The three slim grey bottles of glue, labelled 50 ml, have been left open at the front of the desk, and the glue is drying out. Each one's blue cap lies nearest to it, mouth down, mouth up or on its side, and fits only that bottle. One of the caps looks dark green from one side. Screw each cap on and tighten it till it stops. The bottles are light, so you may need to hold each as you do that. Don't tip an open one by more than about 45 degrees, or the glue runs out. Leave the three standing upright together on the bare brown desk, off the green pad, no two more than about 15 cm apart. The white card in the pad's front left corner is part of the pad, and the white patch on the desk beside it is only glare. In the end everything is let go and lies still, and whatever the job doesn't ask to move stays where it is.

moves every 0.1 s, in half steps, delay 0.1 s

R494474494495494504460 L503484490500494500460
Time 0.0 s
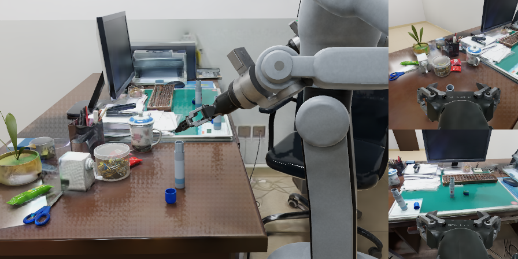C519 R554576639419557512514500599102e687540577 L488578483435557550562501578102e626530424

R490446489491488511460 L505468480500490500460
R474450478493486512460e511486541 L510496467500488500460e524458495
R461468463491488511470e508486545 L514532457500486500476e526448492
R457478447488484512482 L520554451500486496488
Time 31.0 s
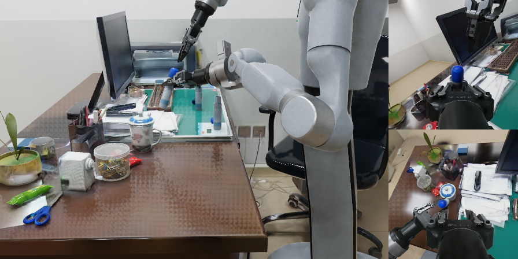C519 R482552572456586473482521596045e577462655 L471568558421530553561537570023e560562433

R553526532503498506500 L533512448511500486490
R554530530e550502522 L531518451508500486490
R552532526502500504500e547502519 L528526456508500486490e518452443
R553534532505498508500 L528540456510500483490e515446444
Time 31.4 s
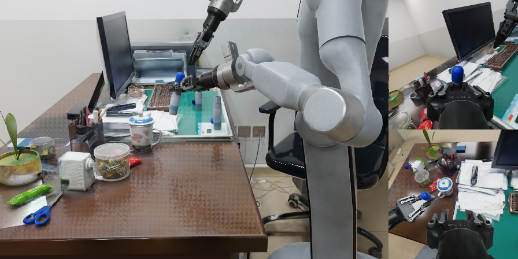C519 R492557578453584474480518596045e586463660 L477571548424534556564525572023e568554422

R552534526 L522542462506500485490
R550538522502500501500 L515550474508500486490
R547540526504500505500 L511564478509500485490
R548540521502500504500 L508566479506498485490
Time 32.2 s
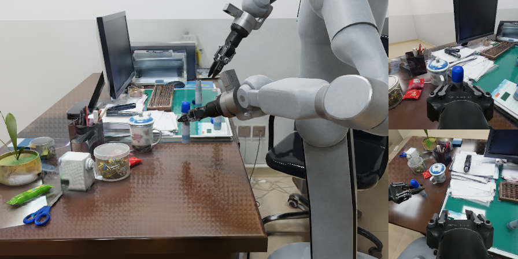C519 R508569588447582478476510596045e605472667 L483592540432541560567503574023e573545413

R546548525501500505500 L499532497
R540540515 L497518501
R535540516502500501500 L497512501
R536548521504498505500 L499510502
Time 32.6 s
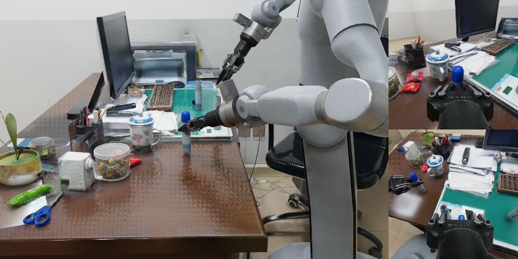C519 R516577592445581479475509596045e614477668 L483600540433543561567501574023e574546414

R534542513 L500508500
R526544511499502502500 L499502502500500500534
R521552515503500506500 L499500502500500500534
R524568514 L499500502500500500529
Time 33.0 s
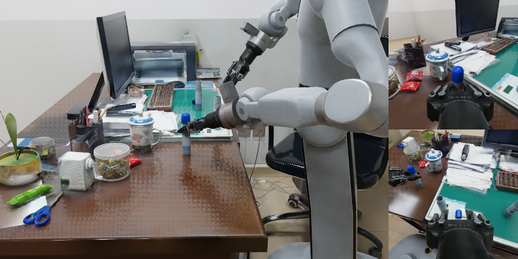C519 R521586596441578480473505596045e619482668 L483601540433542561567500574037e574547414

R513564510503500502500 L500500500500500500511
R499556506e471530502 L510496492
R495554501503500502500e467532501 L520490482
R490530501 L515492486
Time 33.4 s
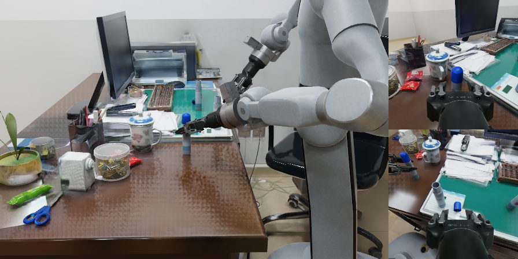C519 R523597597440578481473502596045e616486669 L484600539433542561567500574057e575546413

R500520500 L514488488
R496512502 L515486483
R496512502 L517486482e518478485
R496508502 L514486485e518482490
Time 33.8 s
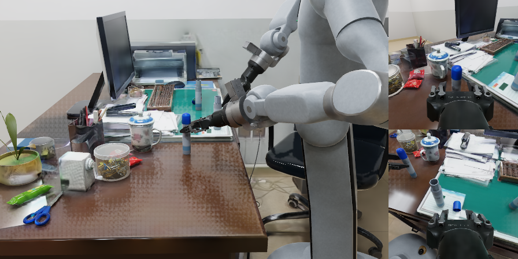C519 R522601597439577482473501596045e612489669 L488598536433542561567500574057e576542410

R496508502 L512488491
R497506501 L509490493
R497506501 L507492492
R497506501 L507494492
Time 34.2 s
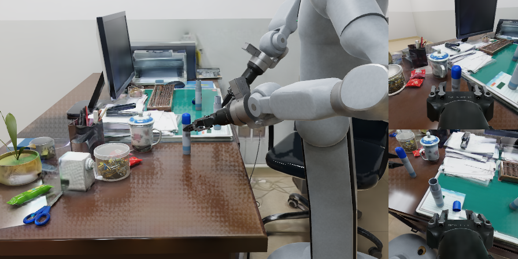C519 R521602597439577482473501596045e611489669 L490596534433542561567500574057e579539408

R499506502 L507494492
R499506502 L507492492
R499506502 L504494493
R499504502 L500498496
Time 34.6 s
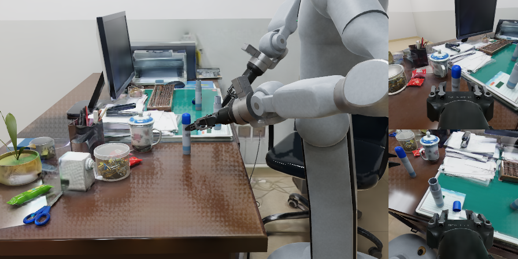C519 R521603597439577482473501596045e610490669 L491595533433542561567500574057e579537407

hold
hold
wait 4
R488518497502502501500 L502474501501506494486
R474538494 L503450502505512487486
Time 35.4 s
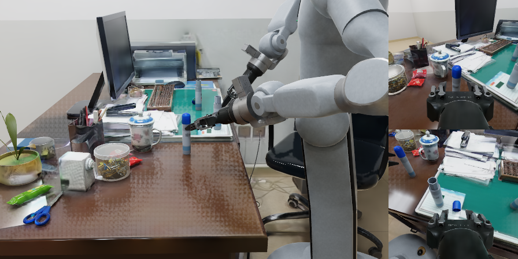C519 R521603597439577482473501596045e610490669 L491595532433542561567500574057e579536406

R473544491500502500500 L502424508508516486490
R473540495 L506424510505518484500
R478536494500502500500 L505428512505516487500
R483526497e482526494 L504432521505516487500e480476491
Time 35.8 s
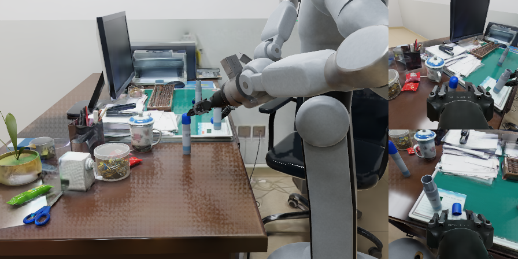C519 R515611595438577484475501597045e599495667 L492582533446548570574487566043e571524400

R492518498e493520496 L505434526506516482500e470488496
R494512499 L498434527505514487500
R497506498500500500460 L495440532504516489500
R498502499500500500460 L497440540505516484500
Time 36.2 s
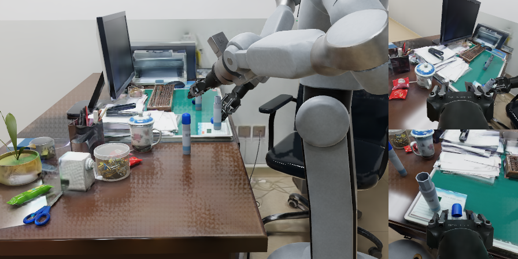C519 R513615595438577484476500597045e596498666 L493571537459551576578477558043e566520399

R500500500500500500467 L490450533503512488500e409450500
R500500500500500500474 L489456538503512488500e390416502
R500500500500500500474 L491458543500516484500
R500500500500500500474 L489464535500512488500
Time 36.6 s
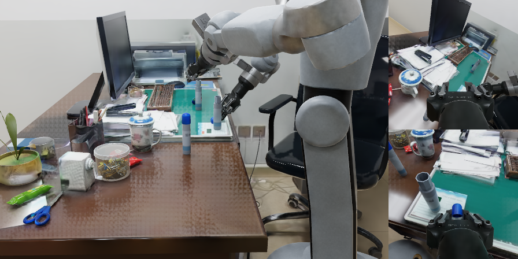C519 R512615595438577484476500597027e596498666 L494559547476552582581463547043e545512400

L488466537503512488500e454540531
L493460551504514481500e444566548
L485466540503510488500
R500474500 L484468546501512487500
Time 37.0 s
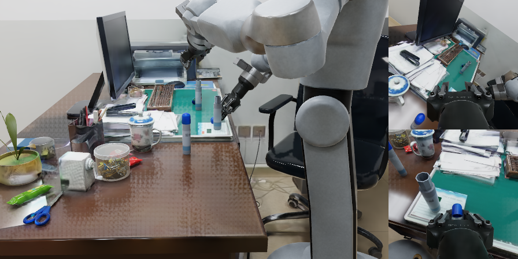C519 R512615595438577484476500597027e596498667 L492551556490553584580454538043e532516407

R500450500500498500490 L488466560501516479500e398438547
R492428502501488510490 L479464562501518479500e394418553
R490424501500478516490e574472512 L477470563499516478500e401414562
R499450506500484512490e562486509 L478480545499510486500e429434549
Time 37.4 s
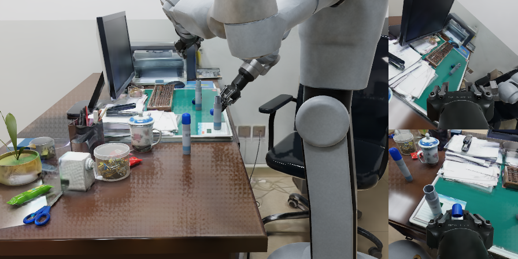C519 R512605595436574480469499595027e602493668 L492544567506552585577443529043e517508416

R490448513502486513490 L478486545498510487500e440440550
R485436510501480517490 L486490552498512485500
R486448512501486514490 L486494538499510490500
R485450514502486513490 L486500536499508490500
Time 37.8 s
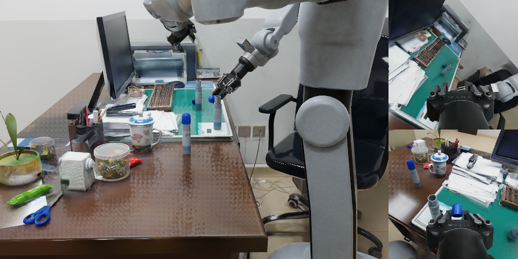C519 R510593596432568472457494590027e614489669 L489540577519550584573435522043e503496428

R481438512501480517490 L491502546496510486500
R480450518502486515490e546502497 L492500537497508489500e465446556
R481454521502488515490e544506496 L490506533498508492500
R478442517501482517490 L493512543498510487500
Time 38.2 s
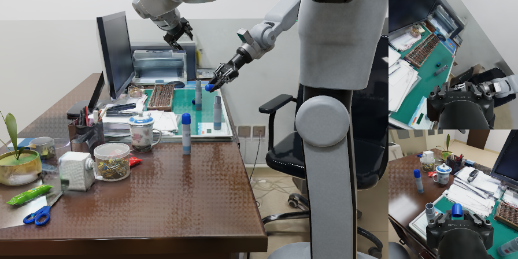C519 R507583598429560463447488584027e622488669 L488540586529548582568429517043e496488439

R482454519501488514490 L497508533498508492500e475462557
R475450522503490518490 L494512526497506494500e481468552
R477442519504484521490 L504516533497508489500
R479452520502488515490 L505516526498506492500
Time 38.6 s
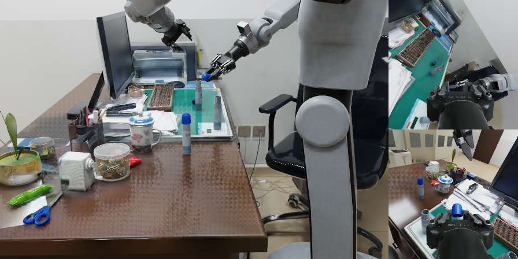C519 R503572600427552455439481577027e627487668 L489542593538546580564424513043e491482450

R479456520502490515490 L500514519499506495500
R479452516503486518490 L507516520498506492500e489474549
R479452520504488516490e513508498 L507516520497506494500e491472550
R486474515502494508490e510510499 L498508511
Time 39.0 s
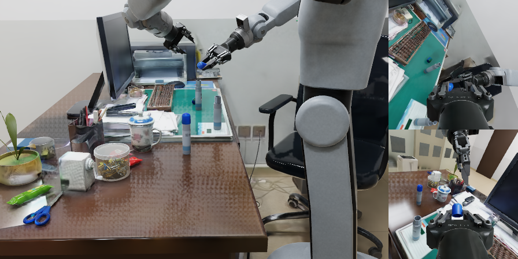C519 R499562602426544449435472570027e629487668 L491544598545544577559420511043e488480460

R491480511500496507490 L497506505
R493480508501494510490 L500504504499502497500e499472525
R489478510501496510490 L503504506e498464534
R492482509501496505490 L498506503
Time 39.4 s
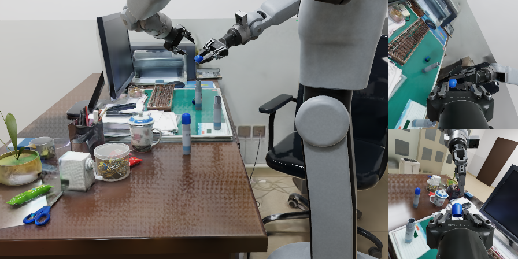C519 R497557604425539446434467567027e630488668 L492545600547543577558419510043e488476465

R494486506501496505490 L499504502
R494486506501498505490 L502502504499502497500e503472527
R495488504502498504490 L502502504e503464534
R495486504501496505490 L497506501
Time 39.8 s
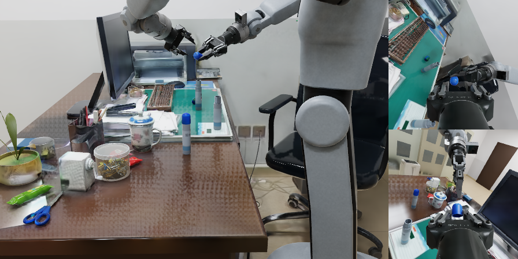C519 R496555605425537445434464566027e630488668 L492546601548543576557418510043e488472469

R494486506501496505490 L497504501
R495492504 Le504476525
R497494501 Le505476524
hold
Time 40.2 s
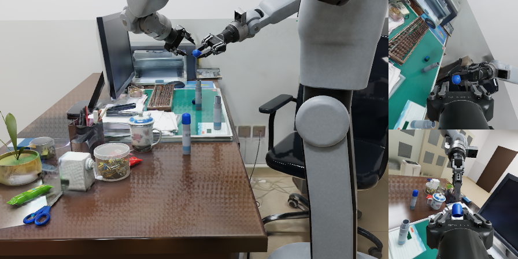C519 R495553606425535444434462565027e630488668 L492546601548543576557418510043e488468473

hold
hold
hold
hold
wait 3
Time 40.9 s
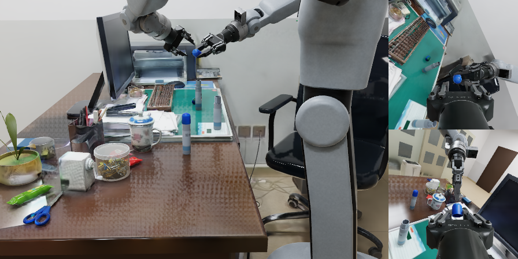C519 R495552606425535444433462564027e630488668 L492547601548544576557419510043e488467474

L511508516
L523518532
L529524538
L528522535e500502544
L518514525e503492539
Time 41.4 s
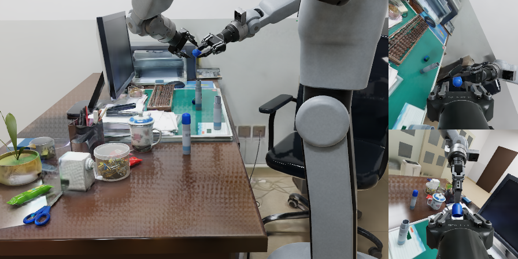C519 R495552606425535444433462564027e630488668 L495549606548544576557419510043e488468478

L510512511
L501504505500500500460
L501502503501500498460
L500502500501500498470
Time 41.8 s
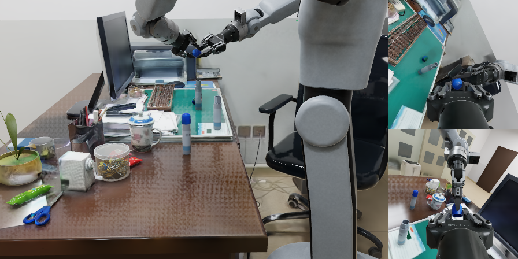C519 R495552606425535444433462564027e630488668 L498551610549543576557419510029e488467483

L500502500500500500475
L500502500500500500475
L500502500500500500475
R500500500499500502518
R500500500499500502518
R500500500500500500515
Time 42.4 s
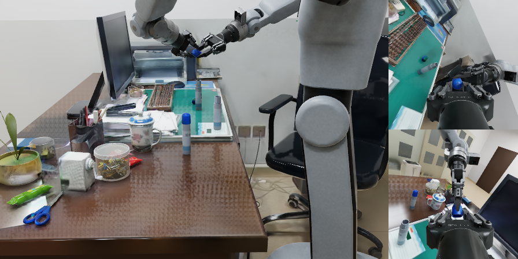C519 R495552606425535443434462564028e630488668 L498551610549543576557418510027e488467483

R500502500500500500505
hold
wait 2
R508498510
R517492515
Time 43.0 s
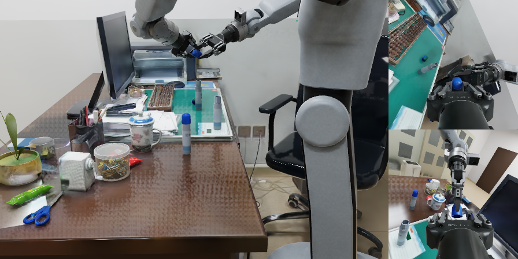C519 R495552606425535443434462564044e630488668 L498551610549543576557418510027e488467483

R534484529 Le506482517
R547476535 Le508478521
R549488531498502496512 L494496475497500510490
R549502520494500494512 L484490453497498517490
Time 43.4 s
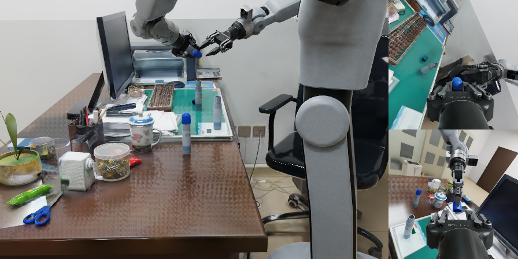C519 R503550611426535443433463564046e640489665 L498552609548544576558419510027e489464484

R548528501492498490508 L485492440495498520490
R546548490492500490500 L495502434493500519490
R545558483491500488500 L500504433493500519490
R543558482491500488500 L499506432493498519490
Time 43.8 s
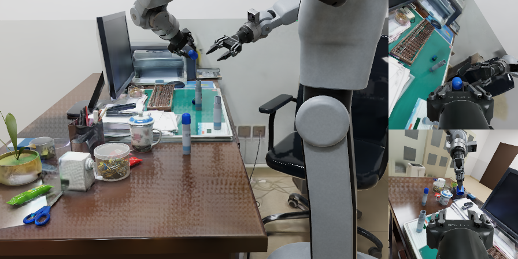C519 R511555612428536441431469565055e646490663 L494551599541552575568428513027e492457475

R541558478492498490500 L500506433493500519490
R540560480493498489500 L500508433493500519490
R540564480491500488500 L500506433492500521490
R536562479493500489500 L501508431492500521490
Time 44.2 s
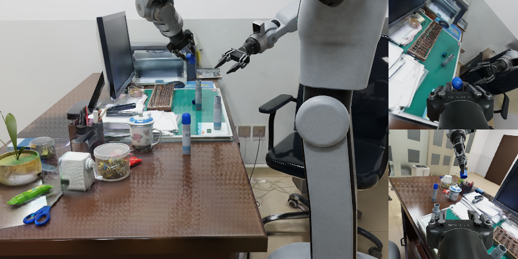C519 R520568607432539438428479566055e646490663 L492552584529563572580443517027e497449462

R538564479494500487500 L501506431493500519490e530482441
R532562477493498489500 L502508429492500518490e528488440
R531564474491498488500 L503508432490500517490
R527560479493500489500e478520506 L503508439492502514490
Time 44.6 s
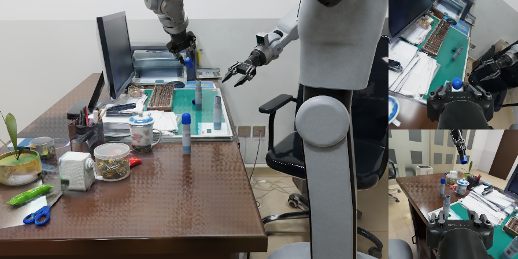C519 R527581603435540435426488567055e642491665 L490554570518571568589458520027e503446450

R520540486495500492500e492518502 L506506459495500509490
R505534487497500494500 L503506464494500506490
R495530485497500494500 L504506465493502508490
R496528484497500494500 L502508466494500506490
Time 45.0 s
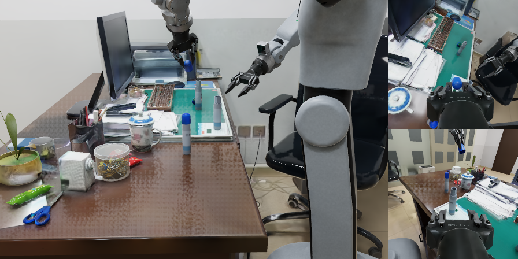C519 R529589599437542434426495567055e637494666 L489555561512575565592467521027e508444444

R500526488 L506506471497500505490
R499522490498500496500 L504506474498500503490
R500518493 L505504480497500501490
R499514495 L503502483497498501490
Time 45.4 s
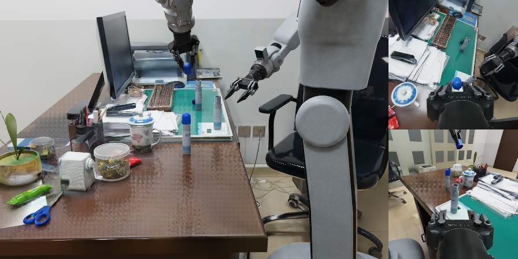C519 R529593597439542433426498567055e632496667 L489556557509577563594472521027e510443441

R500512496499500497500 L502502485497498501490
R501510494 L505504484497500501490
R500512496498500496500 L503504483497500501490
R500512496 L503504483497500501490
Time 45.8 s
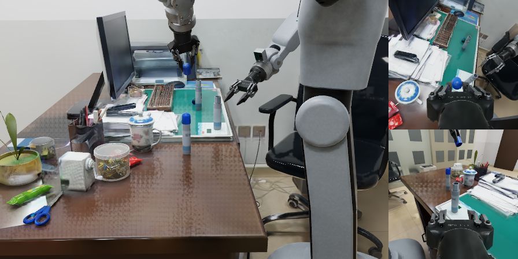C519 R528595596439543433426499567055e630497667 L489556555507578562594475522027e511442440

R500508496e503510499 L504504489
Re505508499 L506504494
L506502494
L504502493
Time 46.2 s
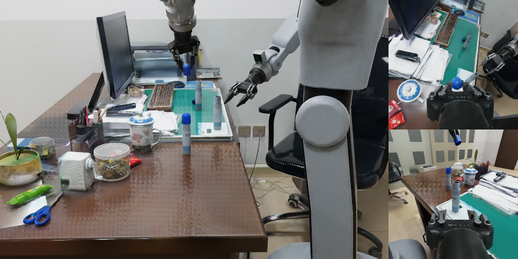C519 R528597595440542433426500567055e629498667 L489556554506579561595476521027e512442439

L504502493
L504502493
L505500499
hold
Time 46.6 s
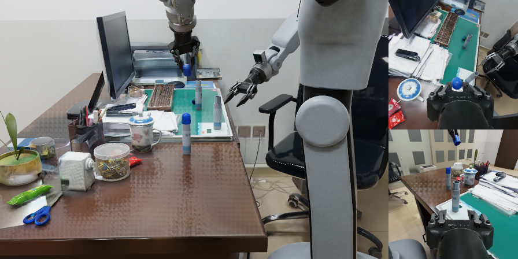C519 R528597595440543433426500567055e629498667 L489556553506579561595476522027e512442439

hold
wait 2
R485502482 L499502495499500502490
R469502463 L497506489498500503490
R458500445 L497506489497500505490
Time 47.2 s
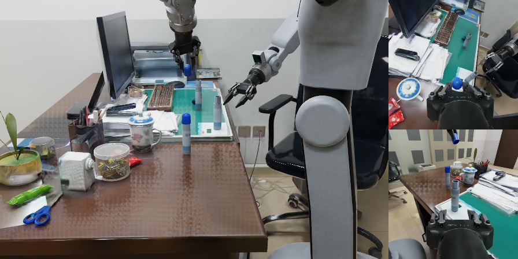C519 R526598594439543433426500567055e627499668 L489556552506579561595476522027e513441439

R455500439 L497506489
R467500450 L498504492500500504490
R469498454e472524497 L496504491500500504490
R465500456e470526496 L499504490498500503490
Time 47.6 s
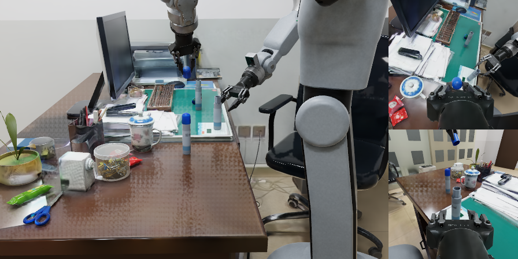C519 R518598584440543433426500567055e618502668 L489557550504580560595479522027e514441438

R473498463 L496506486497500505490
R482498475 L496508484496502507490
R491500488500500500460 L497510482496500507490
R496498495500500500460 L497508482496500507490
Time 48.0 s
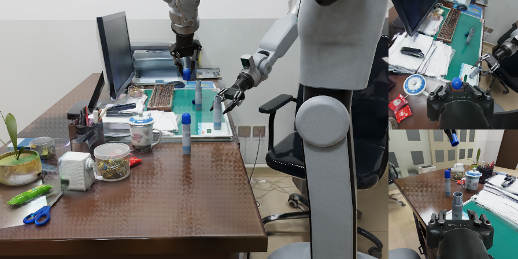C519 R514599579440543433426500567050e614506668 L488559547501582558596483522027e515441437

R499498497500500500460 L499508483496502507490
R499496497500500500474 L496508484496500507490
R499496497500500500475 L498508485497500505490
R497496498500500500476 L498508487497500505490
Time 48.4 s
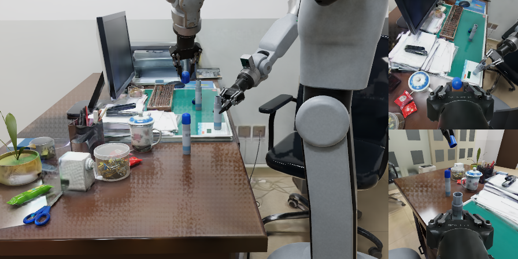C519 R514599578440543433426500567025e614506668 L488560544497583556597488522027e516440436

R496472500499500502476 L497508489497500505490
R498450499 L498508492497502505490
R498432499 L495510492497500505490
R499424497 L495510492497500505490
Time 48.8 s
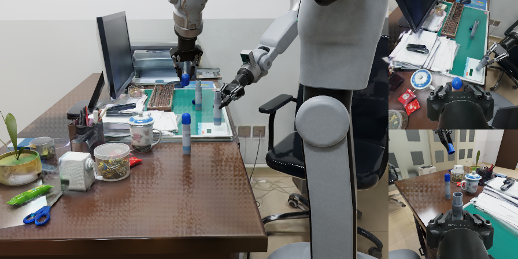C519 R514593578440543433426501567025e616503668 L487562542495584554597492522027e516440435

R497446498 L500508496
R487458490503502502490e519498500 L500508496498500503490
R481460482509504501490e512500500 L499510495
R463468464515506506490 L500510493498502503490
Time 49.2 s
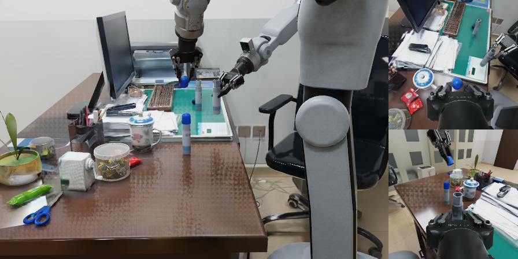C519 R512583578439545435427499568025e620500668 L487563541492584553597495522027e516440436

R450490454521508508490 L497508494
R453496446519504507490 L499508495497500501490
R453498446519504507490 L499508495496500502490
R448504451521508508490 L499506495
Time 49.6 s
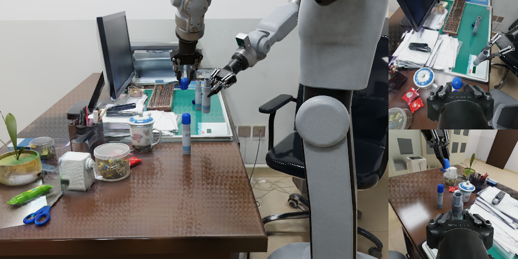C519 R502582571433551447432485572024e611503668 L486564540491585552598497521027e516440436

R453504449518506508490e427544482 L502506497
R454510447518504506490e426552475 L499506497
R451512450519506507490 L498506496498500503490
R453508454518506508490 L498506496
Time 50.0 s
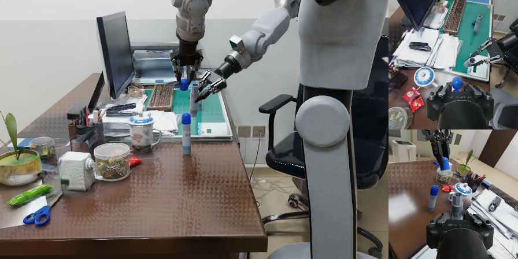C519 R491584562427555459437470572024e595511664 L486565540490585551598498521027e516439436

R474506469509504505490 L502504497
R479506476507504504490 L499504497
R476510481510504503490
R478506475510502503490
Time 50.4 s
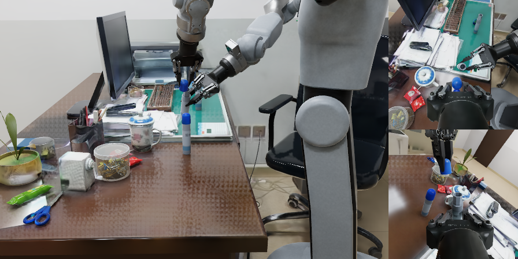C519 R485585557423555467442461571024e584517659 L486566539490586551598499521027e516439437

R480506483508502502490
R484504484505502503490e462494482
R487504490e464488486
R490502489505500503490
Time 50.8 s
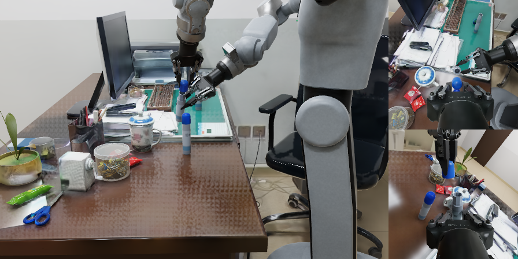C519 R481586553422555471444457571024e576518655 L486566539490586551598499521027e516439437

R488502493505502503490
R492502490
R491504492504502500490e470484487
R491504495e466478487
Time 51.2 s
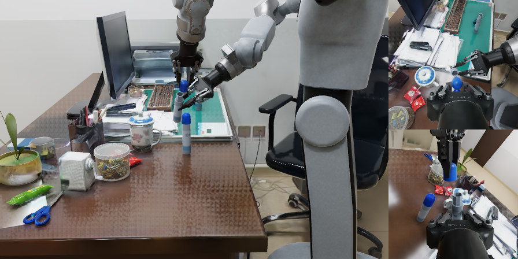C519 R479587552421555474445454570024e572518653 L486566539490586551598499521027e516440437

R494498494
hold
hold
hold
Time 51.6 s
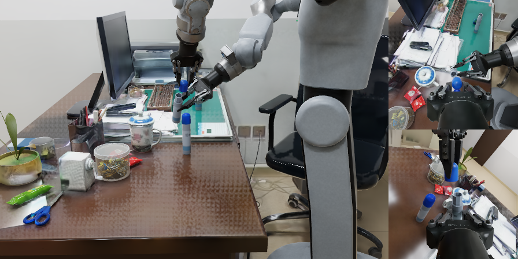C519 R478587551420555475445453569024e569515651 L486566539490586551598499521027e515440437

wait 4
L492504509
L486510520
L483516525
L485520526
L489520519
